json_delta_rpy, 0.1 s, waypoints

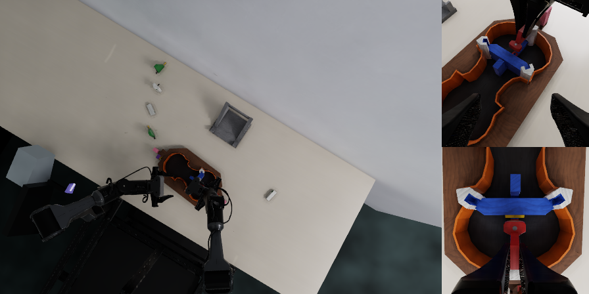R 290 -61 69, 5 26 -96, 99 -11 2, 9. L 229 77 112, 35 -61 -71, -87 -50 0, 79. Camera 399 -84 1314, 7 5 -100, 50 -86 -1

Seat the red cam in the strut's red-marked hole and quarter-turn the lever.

{"right": {"position": {"x": 1.1, "y": 0.4, "z": -8.2}, "rotation": {"roll": 0.2, "pitch": 0.7, "yaw": 0.0}, "grip": 0.00}, "left": {"position": {"x": 0.0, "y": 0.1, "z": -0.3}, "rotation": {"roll": -0.1, "pitch": 0.1, "yaw": 0.3}}}
